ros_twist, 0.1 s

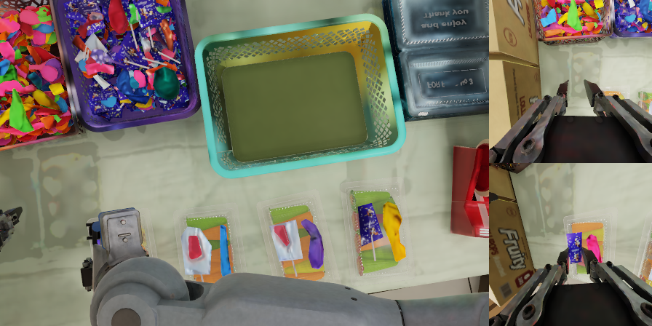R 449 223 66, 10 38 -92, -4 -92 -39, 25. L 548 341 123, 31 -6 -95, -5 -100 5, 29. Camera 506 -12 783, 7 -1 -100, -19 -98 0

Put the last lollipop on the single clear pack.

right_twist: {linear: {x: 0.000, y: 0.000, z: 0.000}, angular: {x: 0.00, y: 0.00, z: 0.00}}
right_gripper: {position: 0.000}
left_twist: {linear: {x: -0.006, y: 0.007, z: -0.004}, angular: {x: 0.00, y: 0.00, z: 0.00}}
left_gripper: {position: 0.029}
